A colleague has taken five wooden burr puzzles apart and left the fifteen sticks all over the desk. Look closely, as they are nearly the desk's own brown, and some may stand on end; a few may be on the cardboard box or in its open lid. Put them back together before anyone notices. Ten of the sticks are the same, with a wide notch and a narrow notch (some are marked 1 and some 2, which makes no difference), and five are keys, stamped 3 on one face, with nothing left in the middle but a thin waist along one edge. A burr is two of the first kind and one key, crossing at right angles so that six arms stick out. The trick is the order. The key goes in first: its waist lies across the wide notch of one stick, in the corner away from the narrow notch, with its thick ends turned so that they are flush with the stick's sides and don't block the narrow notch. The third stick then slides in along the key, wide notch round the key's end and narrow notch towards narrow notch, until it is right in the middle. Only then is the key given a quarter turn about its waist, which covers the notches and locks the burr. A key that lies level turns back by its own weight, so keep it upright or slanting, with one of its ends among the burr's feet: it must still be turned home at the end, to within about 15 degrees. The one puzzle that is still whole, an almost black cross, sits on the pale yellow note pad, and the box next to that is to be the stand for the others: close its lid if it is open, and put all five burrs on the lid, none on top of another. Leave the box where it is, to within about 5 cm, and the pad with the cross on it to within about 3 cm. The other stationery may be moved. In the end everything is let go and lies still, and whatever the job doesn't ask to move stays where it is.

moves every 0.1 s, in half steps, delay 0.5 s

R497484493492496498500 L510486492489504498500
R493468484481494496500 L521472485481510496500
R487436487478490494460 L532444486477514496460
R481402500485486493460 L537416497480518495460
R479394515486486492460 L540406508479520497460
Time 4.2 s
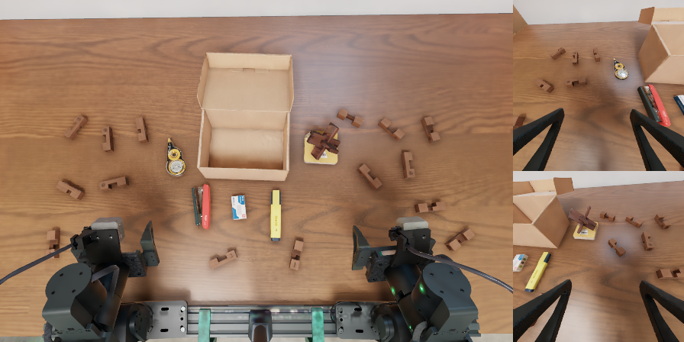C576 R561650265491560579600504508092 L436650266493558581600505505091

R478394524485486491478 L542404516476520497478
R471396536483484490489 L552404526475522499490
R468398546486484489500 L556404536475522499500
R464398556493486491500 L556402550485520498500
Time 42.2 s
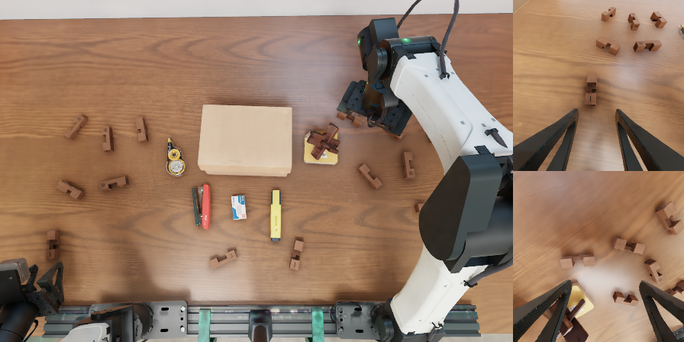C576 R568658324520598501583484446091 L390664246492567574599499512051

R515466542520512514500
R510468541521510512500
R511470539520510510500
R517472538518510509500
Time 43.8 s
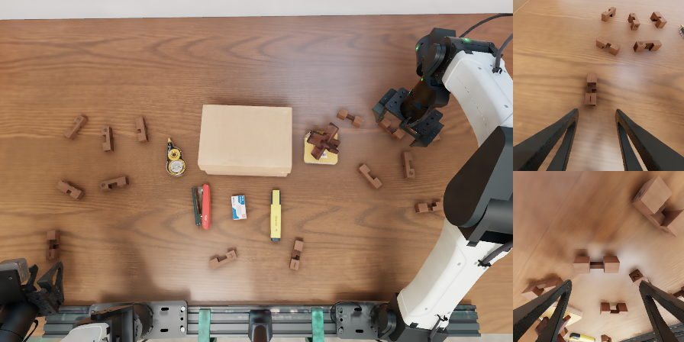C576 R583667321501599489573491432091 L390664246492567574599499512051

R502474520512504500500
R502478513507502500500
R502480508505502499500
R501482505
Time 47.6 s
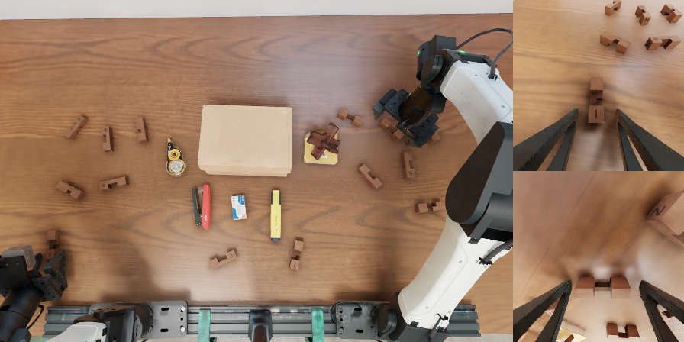C576 R584673325499600497570498429091 L387671251492567574599498512052

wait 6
R502498501500502500460 L500500500500500500460
R502498501500502500460 L500500500500500500460
R502500501500502500460 L500500500500500500469
R499500502502502501460 L500500500500500500482
R499500502502500501460 L500500500500500500483
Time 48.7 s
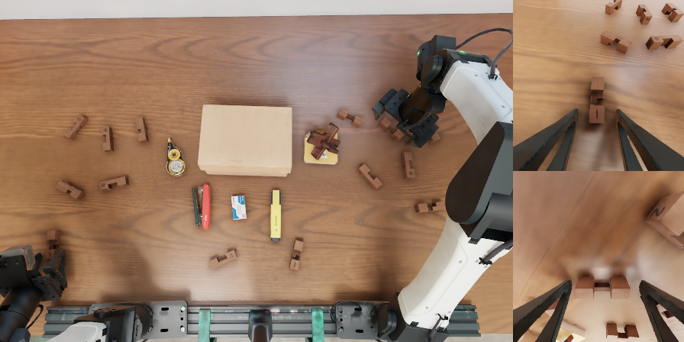C576 R584673325499600497570498429091 L386671251492567574599499512052

R500500500500502500460 L500500500500500500483
R500490500 L500490500
R500480500 L500480500
R500458500 L499460502
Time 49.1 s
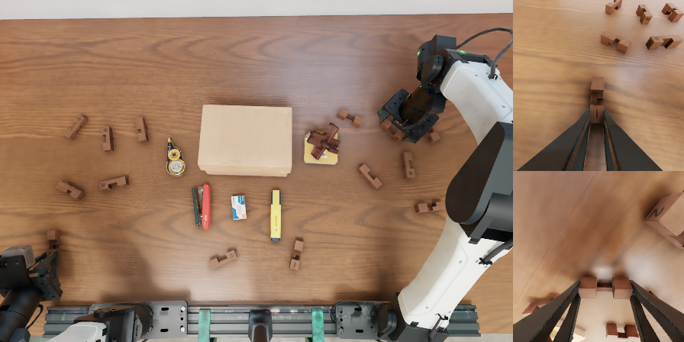C576 R584673325500600497570498429061 L386671251492567574599499512018

R501436503 L497440501
R502438515507500500490 L500424512504492493490
R503448523513500498490 L508418521509484482490
R503456518510500499490 L513422540513482478490
R502458515510500499490 L512424554515484479490
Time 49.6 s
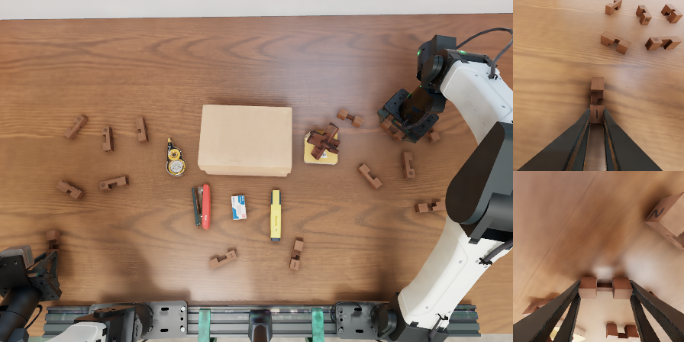C576 R584673324499600495570497429061 L387670251494567574599497512018

R501458517510500499490 L511438551517486480490
R494454536521506503490 L519444558518488478490
R486452555531510507490 L526446565520492475490
R478458564533512511490 L530444570520494475490
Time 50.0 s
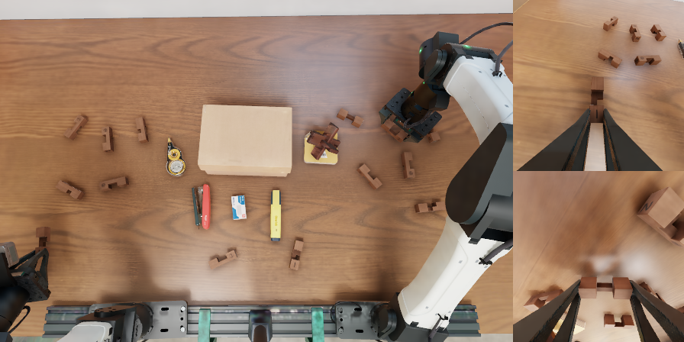C576 R584670324499600493570496429061 L388658254494567574598492515018

R470472557528512515490 L537448571520496470490
R465482551525510517490 L541450571520496470490
R461484549526508518490 L546452572520498467490
R469486533520506514490 L537464548514496473490
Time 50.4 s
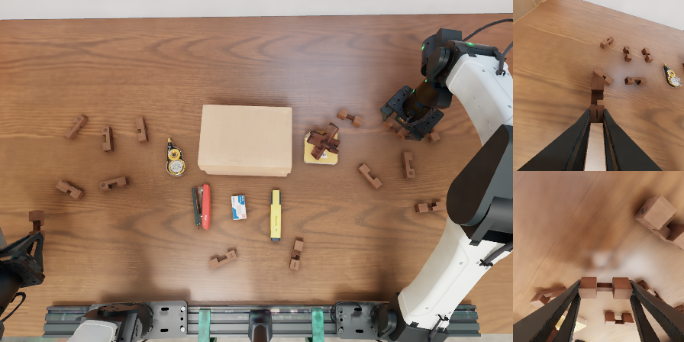C576 R584667327499600500569500428061 L390651264497563577597483517018

R465488523517506515490 L544472543511500469490
R461492523516506516490 L550470549513502471490
R456494527518506520490 L563468559515506467490
R460498516513504517490 L552476538511504469490
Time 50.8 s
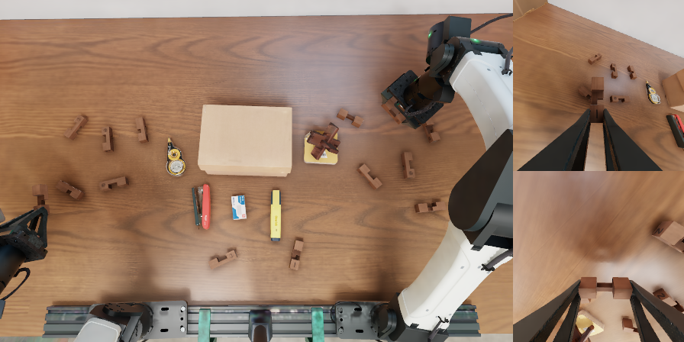C576 R582664337495599516565515425061 L395644276504556583595472514018

R460494513514504520490 L560484532506504464490
R456490518516502519490 L567484536506506464490
R452488525520502521490 L578480545507510462490
R458492515515502518490 L560490524502506469490
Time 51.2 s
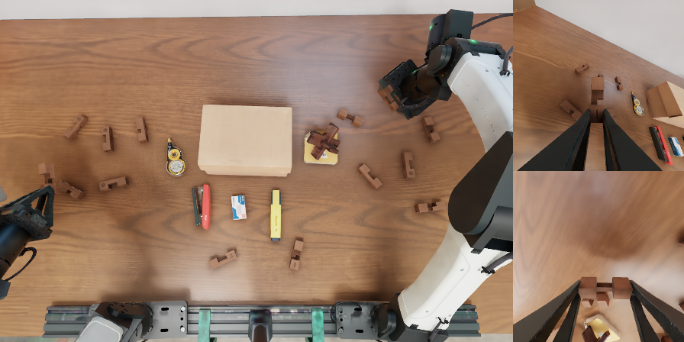C576 R579662343490596528561528426061 L401639286511550586592463510018

R456492511513500522490 L563494519500508465490
R452488513514500523490 L570492523500510465490
R448484520520500526490 L585488530499514462490
R441478516521498527490 L589492526497514458490
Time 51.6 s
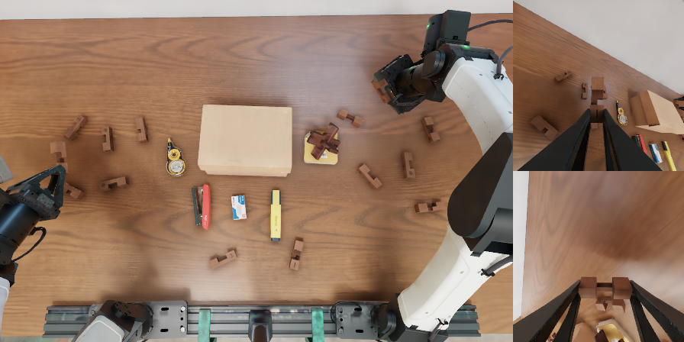C576 R575661348485591539557540428061 L410635294521544587587451503018

R439478512520498528490 L590496521494514456490
R441478509517496529490 L586500517489514456490
R440476506517494529490 L585502514486516457490
R440474503517492529490 L587500510485516458490
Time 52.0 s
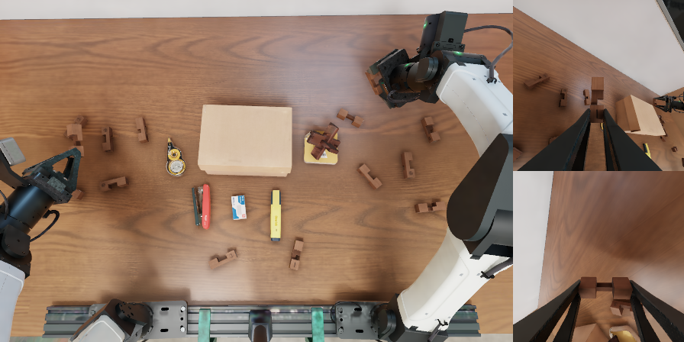C576 R570659353478585549552552433061 L419630301532537587581441495018

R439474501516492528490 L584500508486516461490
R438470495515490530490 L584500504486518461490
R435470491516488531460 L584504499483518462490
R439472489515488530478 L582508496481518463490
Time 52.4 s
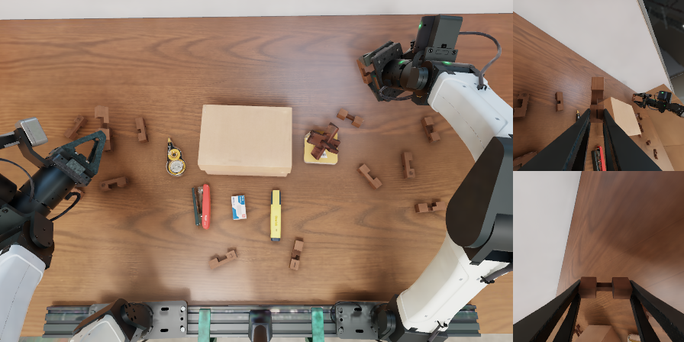C576 R563655358469574560546567441061 L433627307546530584569429487018

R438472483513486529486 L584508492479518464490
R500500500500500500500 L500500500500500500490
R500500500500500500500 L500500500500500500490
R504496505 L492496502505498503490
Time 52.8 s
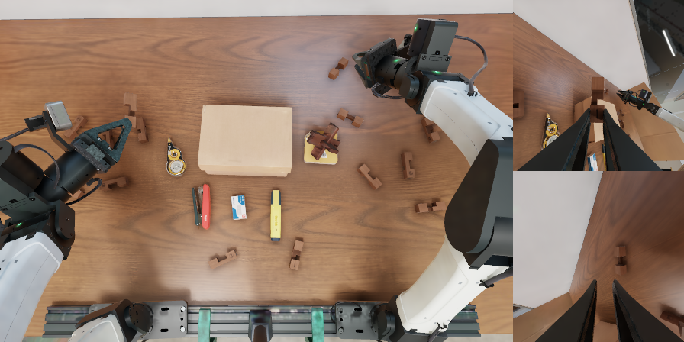C576 R556650361459561568538579452015 L447623311559522578555419481018

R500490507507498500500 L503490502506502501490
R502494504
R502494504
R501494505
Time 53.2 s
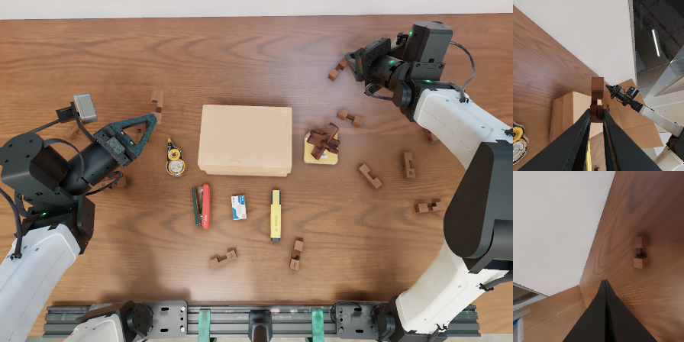C576 R552648360454556569534583455000 L454623311565520574547414482018

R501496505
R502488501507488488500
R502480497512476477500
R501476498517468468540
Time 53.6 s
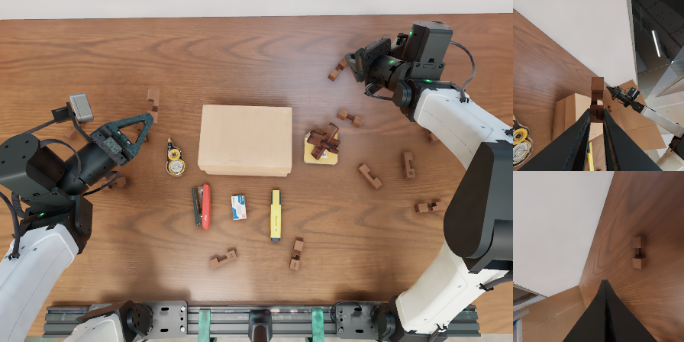C576 R552648361454555570534584457000 L454622312565518574547414480018

R502470504524464468540
R509474505527462467540
R511482504527462467540
R512494503527460467540
R509506501527460467523
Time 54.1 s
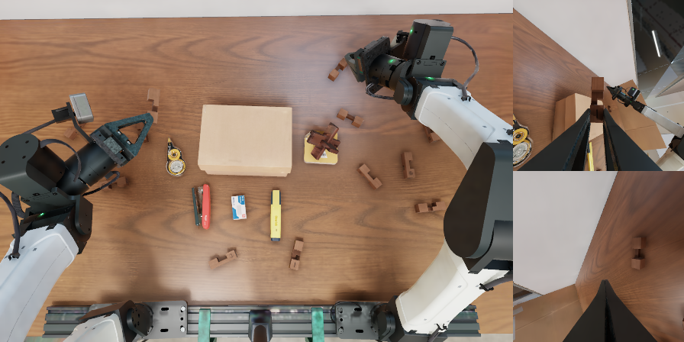C576 R552647361453557567543581461016 L454622312565518574547414480018

R510520499525458466508
R508532498522458467500
R510542499522458467500
R510548499521458468500
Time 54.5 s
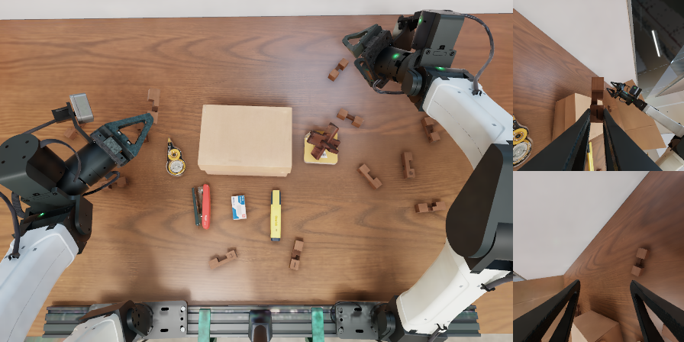C576 R553643362451556567562577481083 L454622311565518574547414480018

R509552496521458468500
R508550498523458470500
R508550498525458471500
R508552498525458471500
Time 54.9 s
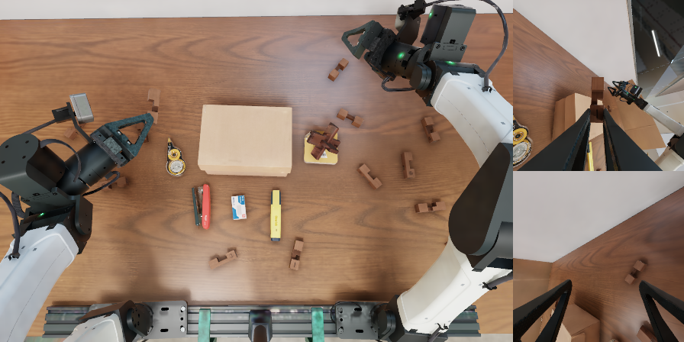C576 R555642362448555566575566505091 L454622311565518574547414480018

R508554495524458472500
R508556495525458473500
R506556494525458473500
R506558494527458474500
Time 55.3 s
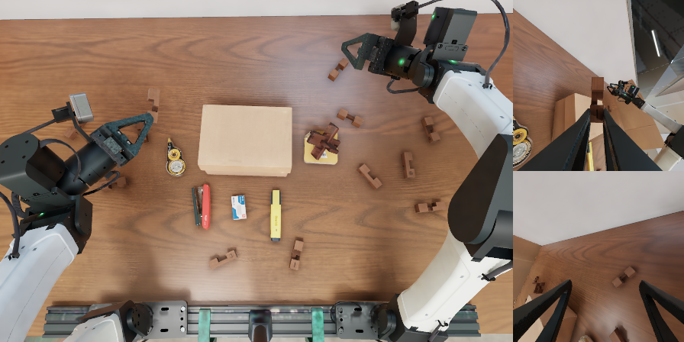C576 R557646363445555563582550528091 L454622311565518574547414480018

R506558494527460474500
R506560494526460476500
R505560496525462478500
R504558498523466481500
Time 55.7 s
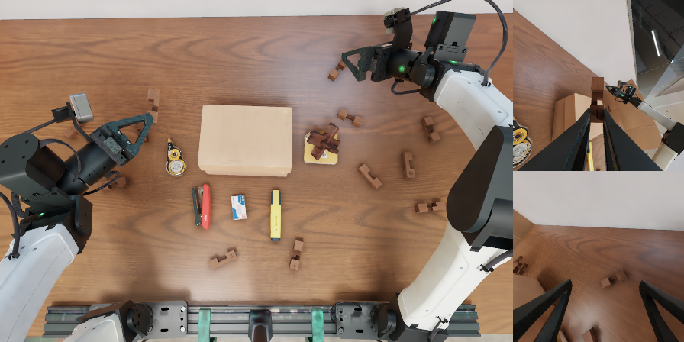C576 R559651363442555560581532549091 L454622311565518574547414480018

R501552494516474489500
R499548495509482493500
R496542495504486498500
R496542500502490501500
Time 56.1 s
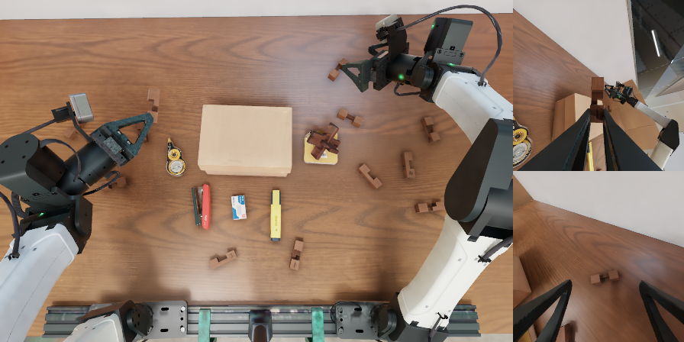C576 R560656364440554558574511566091 L454622311565518574547414480018

R494544499499490502500
R492546498498490503500
R493542496498492503500
R492538493495494504500
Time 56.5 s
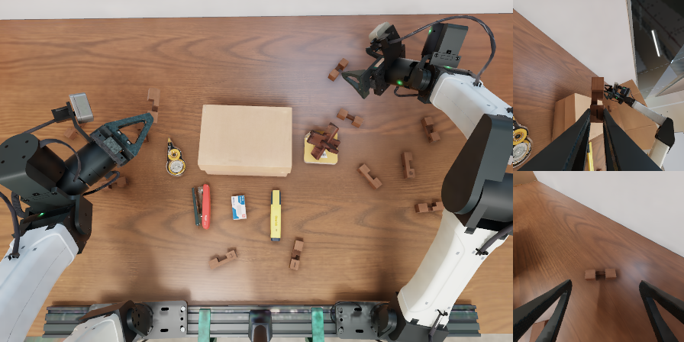C576 R560660364438554557567500574091 L454622311565518574547414480018

R492532493495494504500
R492530493495496504500
R492530493494496506500
R493532491494496506500
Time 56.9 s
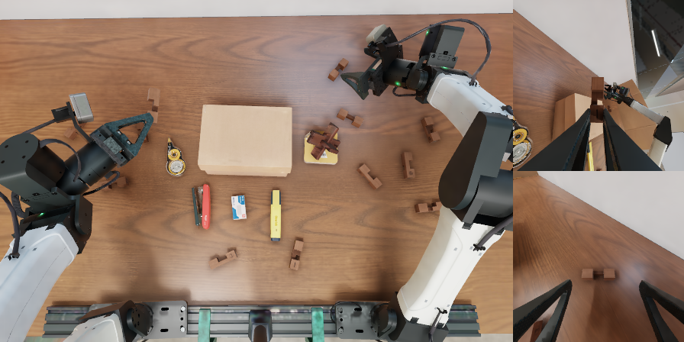C576 R560663365437554556565497576091 L454622311565518574547414480018

R495526492494496506500
R496514495
hold
hold
